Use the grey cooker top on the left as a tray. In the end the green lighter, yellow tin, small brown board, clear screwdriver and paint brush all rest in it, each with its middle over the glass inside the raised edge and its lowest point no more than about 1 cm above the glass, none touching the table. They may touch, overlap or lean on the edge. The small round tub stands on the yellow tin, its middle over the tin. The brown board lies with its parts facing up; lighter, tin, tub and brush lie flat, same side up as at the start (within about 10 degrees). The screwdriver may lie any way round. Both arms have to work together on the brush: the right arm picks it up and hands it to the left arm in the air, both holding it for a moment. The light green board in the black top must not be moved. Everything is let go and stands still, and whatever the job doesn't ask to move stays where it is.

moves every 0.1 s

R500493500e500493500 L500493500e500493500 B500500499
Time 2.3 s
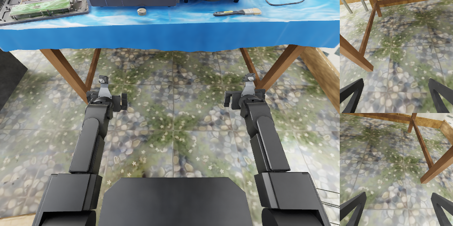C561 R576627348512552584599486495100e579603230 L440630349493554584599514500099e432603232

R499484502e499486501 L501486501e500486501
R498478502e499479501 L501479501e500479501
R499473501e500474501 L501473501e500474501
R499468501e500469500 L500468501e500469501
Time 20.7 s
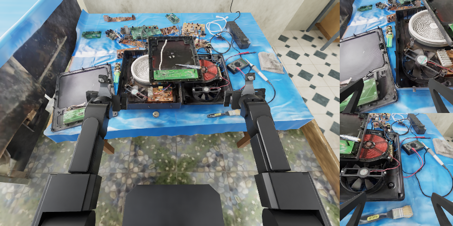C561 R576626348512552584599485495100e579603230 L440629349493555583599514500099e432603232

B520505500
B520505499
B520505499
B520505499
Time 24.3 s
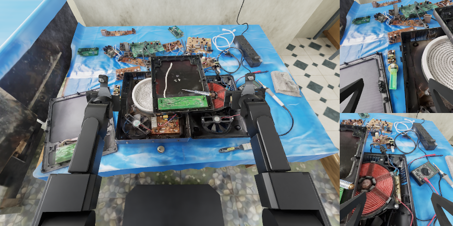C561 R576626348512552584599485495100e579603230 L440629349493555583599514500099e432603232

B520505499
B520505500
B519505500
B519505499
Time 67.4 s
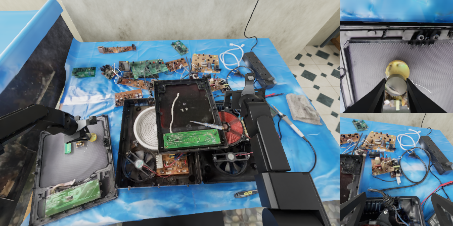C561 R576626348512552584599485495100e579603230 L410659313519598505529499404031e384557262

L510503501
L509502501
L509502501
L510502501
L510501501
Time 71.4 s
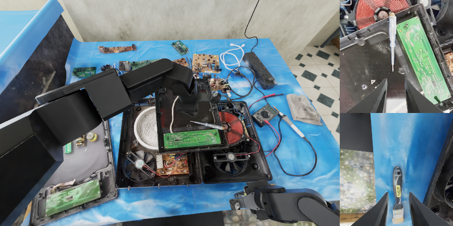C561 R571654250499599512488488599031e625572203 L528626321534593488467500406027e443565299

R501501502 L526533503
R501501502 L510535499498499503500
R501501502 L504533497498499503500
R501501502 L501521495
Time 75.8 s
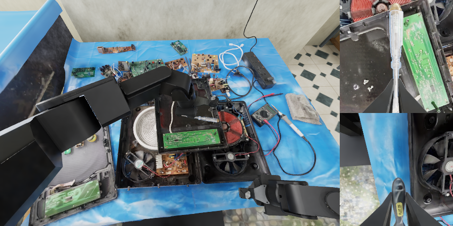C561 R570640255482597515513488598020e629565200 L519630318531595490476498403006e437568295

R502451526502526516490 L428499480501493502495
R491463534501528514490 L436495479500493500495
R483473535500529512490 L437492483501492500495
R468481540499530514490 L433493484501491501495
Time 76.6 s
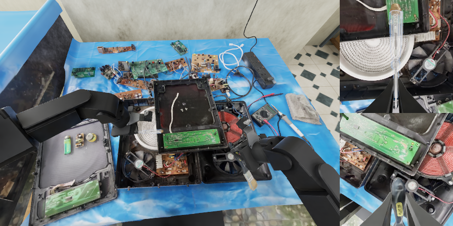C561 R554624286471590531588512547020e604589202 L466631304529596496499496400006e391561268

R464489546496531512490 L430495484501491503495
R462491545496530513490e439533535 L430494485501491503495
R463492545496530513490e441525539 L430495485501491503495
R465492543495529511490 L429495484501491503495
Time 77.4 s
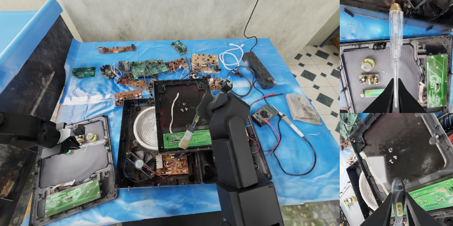C561 R528618320474586543582543463020e555606230 L416632291525597504522498403006e369537244

R497501506 L446523490500493505495
R507504498 L468531494499495502495
R508504498e522498505 L479535497499497502495
R507503498e526497507 L494538498
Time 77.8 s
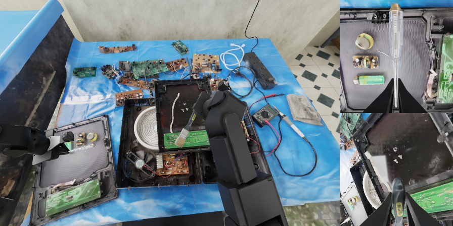C561 R527619320473587543582543463020e558606233 L404644290522597506527500404006e370539243

R509501501501499496490 L499539495
R503497502 L497537496
Re516496509 L496536497
Re520496511 L496528498
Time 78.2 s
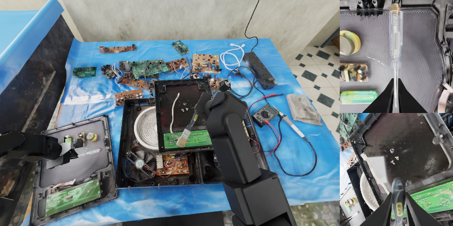C561 R528619320475587543582543462020e563605235 L404658289523597506527499404006e374549246

R502497501 L496520497
R504499500 L495509498
L496503498
L498500499
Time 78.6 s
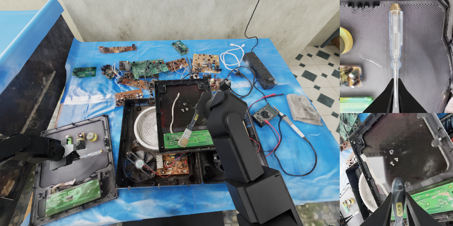C561 R529619321476587543583542463020e565605236 L404662289522597505528499404006e375552247

hold
hold
R500498500
R500497500
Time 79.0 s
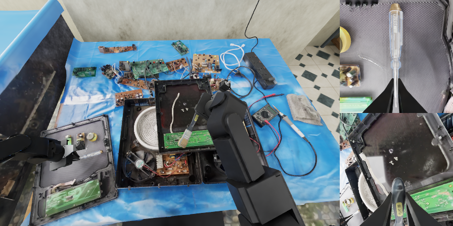C561 R529619320476587543583542463020e566605236 L403662289522597505528499404006e375552247

R500497500
R500498501
hold
hold
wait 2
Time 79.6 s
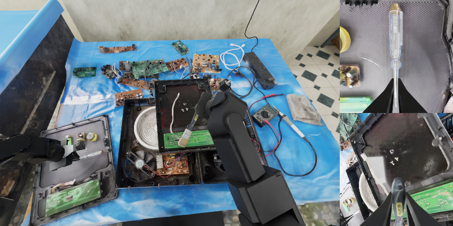C561 R529619320475587543583542463020e567605236 L403662289522597505528499404006e375552247

L500499500500500500523
L500499500500499500523
L500499500500500500517
hold
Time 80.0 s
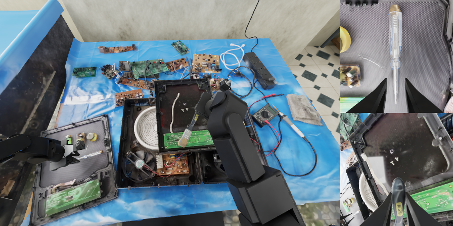C561 R529619320475587543583542463020e567605236 L403662289522597505528499404027e375552247

hold
hold
hold
L500488500
L500477500
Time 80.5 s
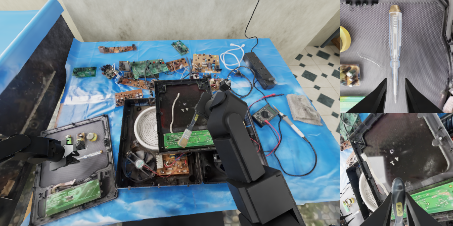C561 R529619320475587543583542463020e567605236 L404661288522598504529498404027e374550247

L501455503
L501440506
L506431514504501500500
L512429519504501499500
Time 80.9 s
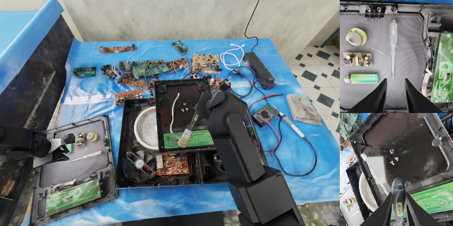C561 R529619320475587543583542463020e567605236 L404641288520598502531496405027e369538243

L526434519507500497500
L533439518510499497500
L551454508512497495505
L562466507515495494505
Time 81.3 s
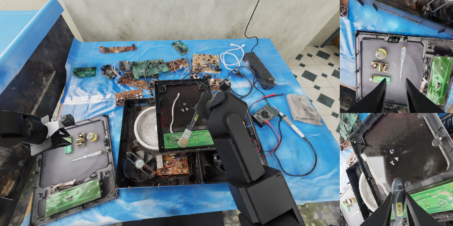C561 R529619320475587543583542463020e567605236 L417621295522596519539509408030e367530240

L572481494514495492506
L575490490514494491500
L582495488513495490506
L582495489514495490500
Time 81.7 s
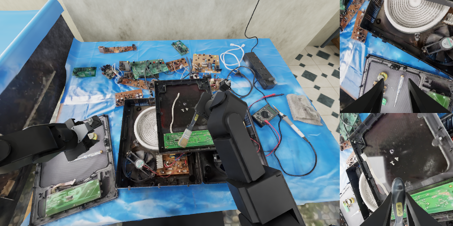C561 R529619320475587543583542463020e567605236 L442618296524586545551528419037e371543240

L579497487512494489506
L577498486511493489500
L575498489513492489505
L575500488512492489500
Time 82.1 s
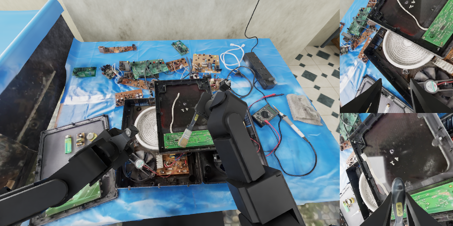C561 R529619320475587543583542463020e567605236 L470616294526570567564539434043e386572238

L570503489511492491506
L567505491511491492505
L565508491510490492506
L566509491510491492500
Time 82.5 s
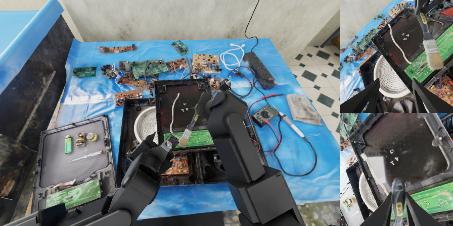C561 R529619320475587543583542463020e567605236 L497614293522550583577543453050e413595231

L559514498508492495500
L551520504506494497500
L532521511503496500500
L517523511
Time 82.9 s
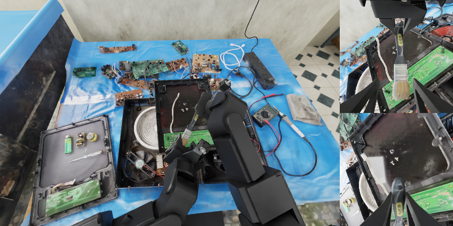C561 R529619320475587543583542463020e567605236 L515620294519543588583542462051e435604228

L504512509
L499502508
L500496506
L500496505
L500496505
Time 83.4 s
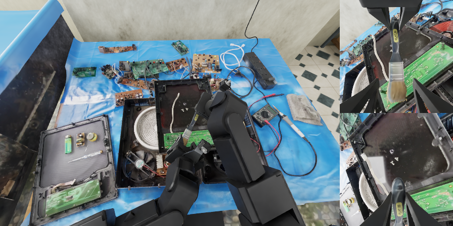C561 R529619320475587543583542463020e567605236 L516623295518544588582543462051e436604229

L500497504
L499498503
L498499502
L499499502
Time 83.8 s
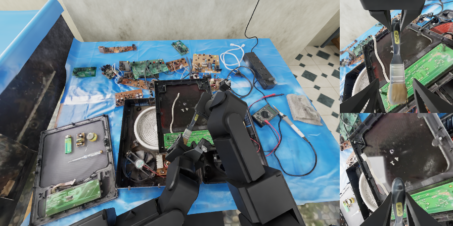C561 R529619320475587543583542463020e567605236 L516623295518543588582542462051e436605229

hold
hold
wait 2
L502501504
L503503508501500499500
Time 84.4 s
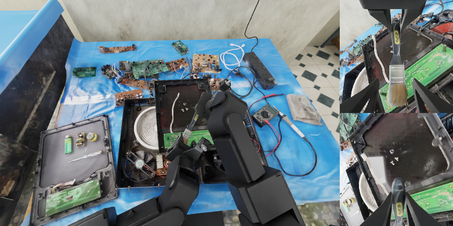C561 R529619320475587543583542463020e567605236 L516623297519543588583542462051e437605230

L503504510
L502505509
L502504507
L502502506
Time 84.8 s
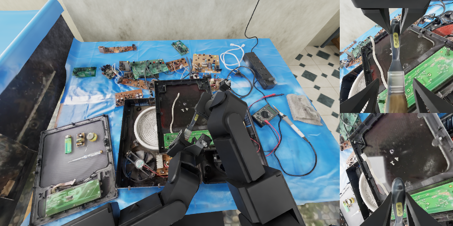C561 R529619320475587543583542463020e567605236 L517625300518542589583542463051e438605232

L501502505
L500501504
L500501503
L500501503
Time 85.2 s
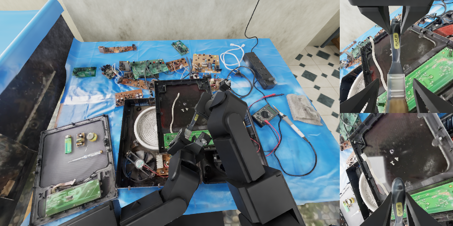C561 R529619320475587543583542463020e567605236 L518626301518542589583542463051e439605233

L501501503
L500500504
L500500502
hold
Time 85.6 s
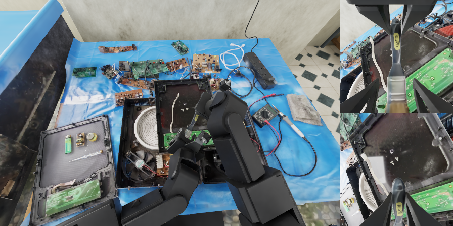C561 R529619320475587543583542463020e567605236 L518626302518542589583542463051e439605233

L500499500500501500460
L500499500500501500460
L499498500500500501473
L499499500500500501482
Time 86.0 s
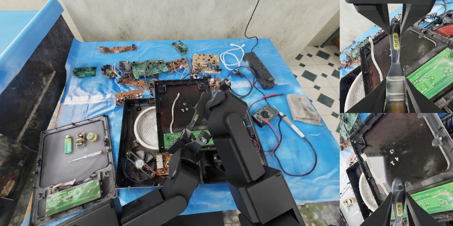C561 R529619320475587543583542463020e567605236 L518626302518542589583542463028e439605234

L500499500501500500482
L500498500501501500482
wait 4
R500499499500500500540
R500499499500500500540
R499500500500500500534
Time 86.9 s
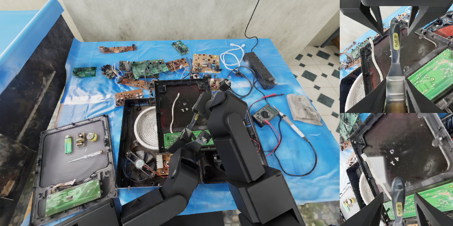C561 R529619321475587543583542463047e567605236 L518626303519542589583542463028e439605234

R500500499500500500513
hold
hold
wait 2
R504490498
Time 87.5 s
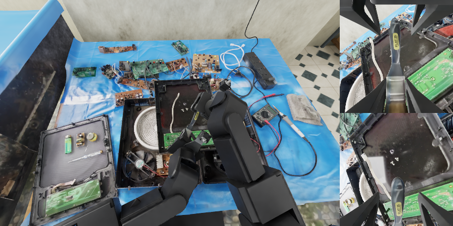C561 R529619320475587542583542462059e568604237 L518626303519542589583542463028e438605234

R509480496
R528469501505499494500 L488500495
R542463506508497489500e550485518 L476500491
R556474511511495483500e563480512 L455499484499498499490
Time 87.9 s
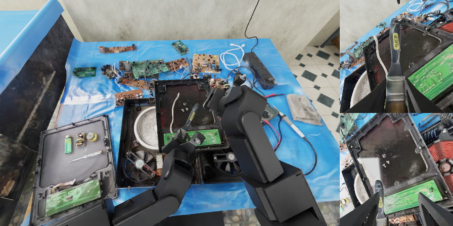C561 R542610320484588545588534465059e579601239 L511626302519541589582543463028e432603232

R563486514514493478500 L443499478498497498490
R560497509511494478500 L434499481496493495490
R560499507509495479500 L432498488495488493490
R551504501506496483500 L434496490495486492490
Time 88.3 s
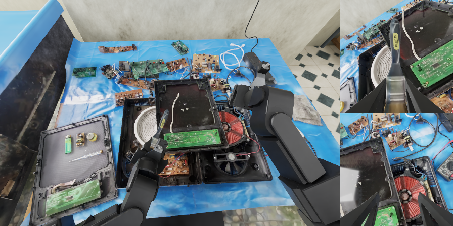C561 R563607325504580559597512478059e599594238 L488628296513546588588537468028e415597224

R546506500504498486500 L435497489494486491490
R524505498501500493500e518488493 L433497490495486492490
R511507496498502498500 L433497491495486492490
R501507497 L433497491495486492490
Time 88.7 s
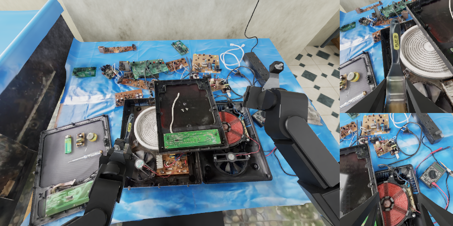C561 R575606326513576564598501479059e608589234 L458630292501555583597519486028e397585215

R499506498 L432496491496486492490
R499506498 L432496492496486493490
R499506498 L432497492495486494490
R499505498 L432497492495486494490
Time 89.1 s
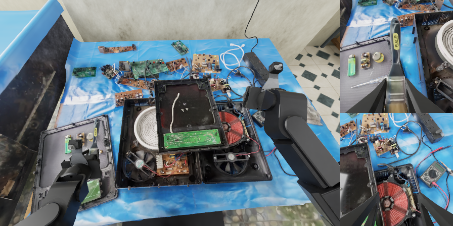C561 R575607326513576563598500479059e608589234 L430631288491564577600506506028e385571207

R498503498 L431497492495486494490
R499502498 L431502493496488495490
R499502499 L429508494497488496490
R500502499 L427522492495489498490
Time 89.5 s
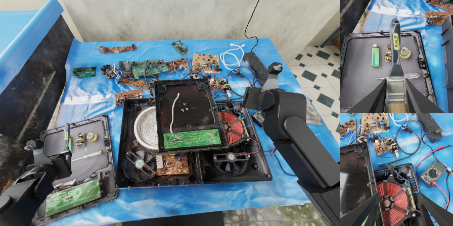C561 R575607326513577563598500479059e608589234 L406634287488570571598495521028e378558201

Re505495501 L429530493496491500490
Re505495502 L434542494497494502490
R501497500 L438550493498496503490
R504495502 L453551495498496503490
